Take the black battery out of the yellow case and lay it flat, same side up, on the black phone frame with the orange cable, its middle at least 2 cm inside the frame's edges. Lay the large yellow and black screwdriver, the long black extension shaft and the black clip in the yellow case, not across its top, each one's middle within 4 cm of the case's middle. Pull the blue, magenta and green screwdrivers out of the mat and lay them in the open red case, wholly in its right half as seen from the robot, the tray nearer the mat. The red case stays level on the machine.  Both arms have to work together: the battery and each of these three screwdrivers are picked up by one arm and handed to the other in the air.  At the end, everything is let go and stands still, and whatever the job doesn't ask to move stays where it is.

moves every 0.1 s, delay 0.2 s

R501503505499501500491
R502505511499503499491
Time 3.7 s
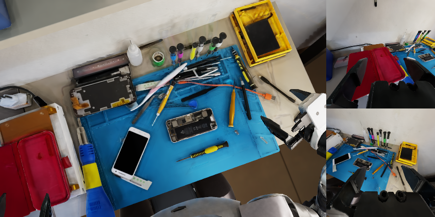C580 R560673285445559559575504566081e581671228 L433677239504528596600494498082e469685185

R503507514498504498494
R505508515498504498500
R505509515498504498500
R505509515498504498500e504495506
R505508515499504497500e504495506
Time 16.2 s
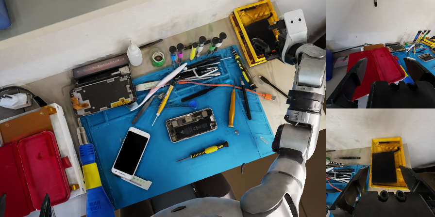C580 R565703334467572561593514534072e567667265 L433677239504528596600494498082e469685185

R493500505501499504500
R493501505501499504500
R493500505501499504500
R494500503500499503500
R495501502
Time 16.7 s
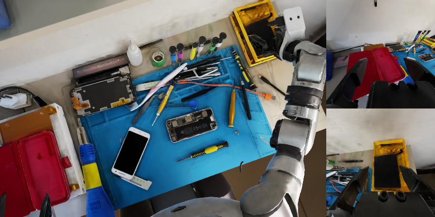C580 R563703336463570561592519533072e566666267 L433677239504528596600494498082e469685185

R496502502
R496503502
R496502502
R497502501
R497502501
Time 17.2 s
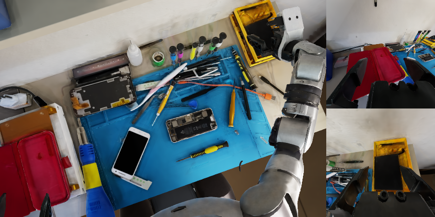C580 R562705337461569561592522533072e565665268 L433677239504528596600494498082e469685185

R497504500
R497505500
R497506499
R497507499
R497508498
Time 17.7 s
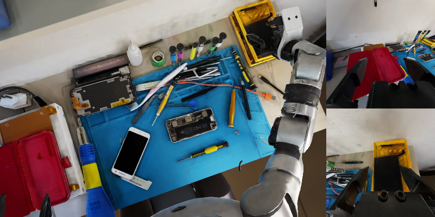C580 R562705338461568562592521534072e565665268 L433677239504528596600494498082e469685185

R497508497
R497507496
R497507496
R497507496
R497507496
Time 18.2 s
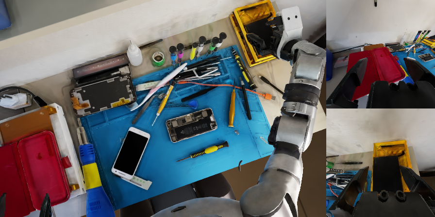C580 R562705338461568563592521534072e565665268 L433677239504528596600494498082e469685185

R498507496
R498506496
R498505496
R498505496
R498505497
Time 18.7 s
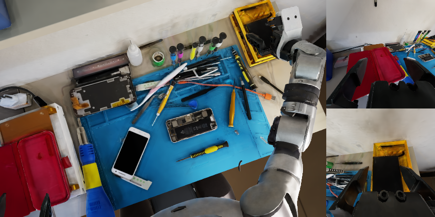C580 R562705338461567563592520535072e565665268 L433677239504528596600494498082e469685185

R499505497
R499505497
R499504497
R499504497
R498504497
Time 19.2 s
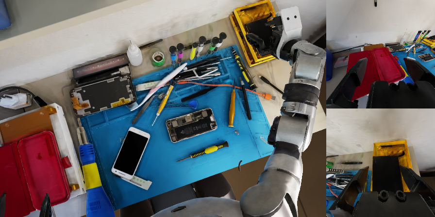C580 R562705338461568563592520535072e565665268 L433677239504528596600494498082e469685185

R499504497
R499504497
R499504497
R498501497
R497498496
R496498496
R495497497
R495497498
R496497499
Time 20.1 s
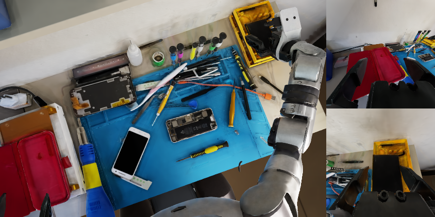C580 R561705337462569561592521534072e565666268 L433677239504528596600494498082e469685185

R497497500
R498497501
R498499501
R499500501
R499501501
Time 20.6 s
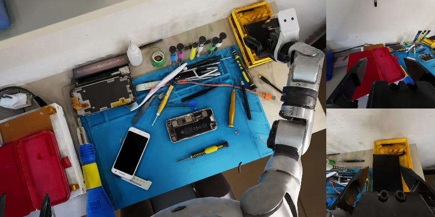C580 R561705336462570561592521534072e565667267 L433677239504528596600494498082e469685185

R498502501
R498503500
R498504500
R498504500
R499501502
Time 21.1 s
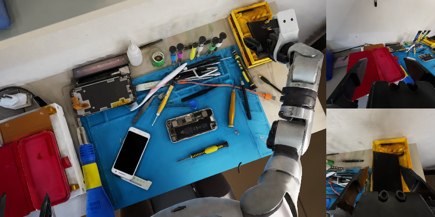C580 R561707336462570561592520534072e565667267 L433677239504528596600494498082e469685185

R498499502
R498498502
R500497503
R500497503
R500497503
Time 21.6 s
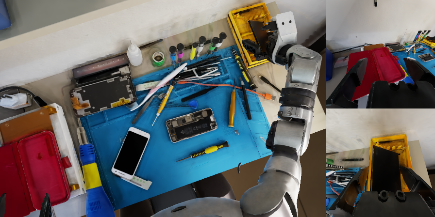C580 R560708335461570560591522534072e565667267 L433677239504528596600494498082e469685185

R500497502
R500497502
R500497502
R500497502
R500498502
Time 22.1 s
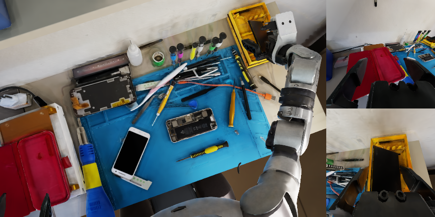C580 R560708336461570560591522534072e564668267 L433677239504528596600494498082e469685185

R501498501
R501498501
R500498501
R500498501
R501498501
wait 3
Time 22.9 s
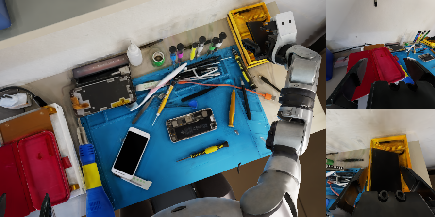C580 R560708336461569561592522534072e564668267 L433677239504528596600494498082e469685185

hold
hold
hold
hold
hold
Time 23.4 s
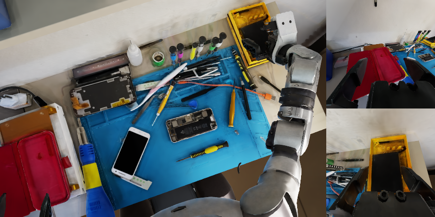C580 R560708336461569561591522534072e565667267 L433677239504528596600494498082e469685185

R500495501
R501492501
R501489501
R500488500
R499492500
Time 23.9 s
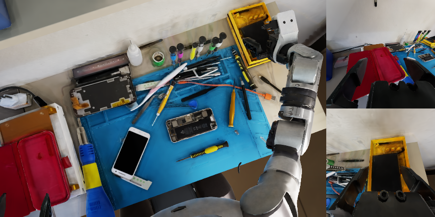C580 R561707336461569561592521534072e565667267 L433677239504528596600494498082e469685185

R499496500
R497501497
R495501496
R493501495
R493501495
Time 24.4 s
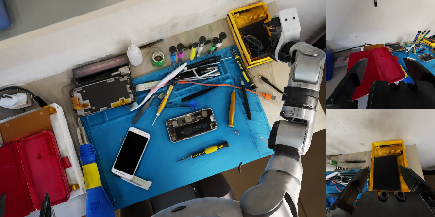C580 R560704336461569561591522534072e565667266 L433677239504528596600494498082e469685185

R495501496
R497501498
hold
R499504499
R500505499
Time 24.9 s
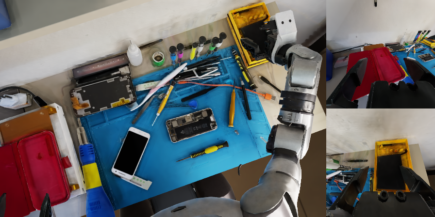C580 R558704334461569561591521535072e565669265 L433677239504528596600494498082e469685185

R500506499
R500507499
R500507498
R500508498
R500507497
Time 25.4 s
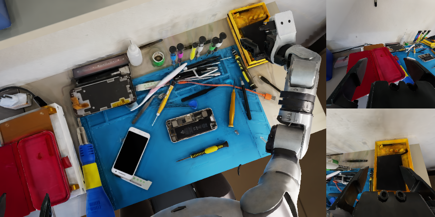C580 R558705335461568562591521535072e565669265 L433677239504528596600494498082e469685185

R500507497
R501508496
R502509496
R502508496
R503509496
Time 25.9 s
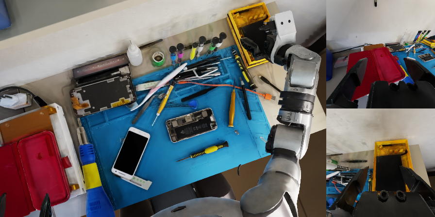C580 R558705335461568562591521535072e565669265 L433677239504528596600494498082e469685185

R504510496
R504510496
R504510495
R503508496
R503507496
